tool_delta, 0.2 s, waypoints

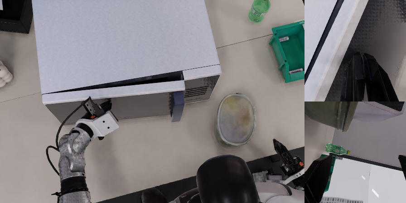R 368 1159 219, -52 -9 85, -24 -94 -25, 82. L -120 1035 303, 43 49 76, 48 59 -65, 3. Camera 1270, 0 96 29, 100 0 0

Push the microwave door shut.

R500500500500500500499 L497480504507497500501
